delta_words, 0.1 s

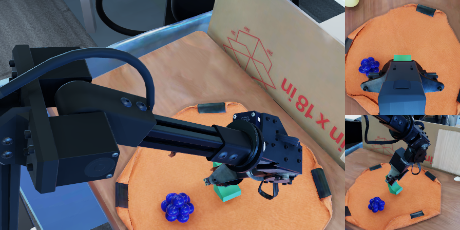R 79 524 324, -25 86 44, 90 4 43, 30. Camera 580, 0 78 63, 100 0 0

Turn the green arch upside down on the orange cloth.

R left 3 up 10 away 11 tipnear 11 ccw 2 tipright 8 close 12
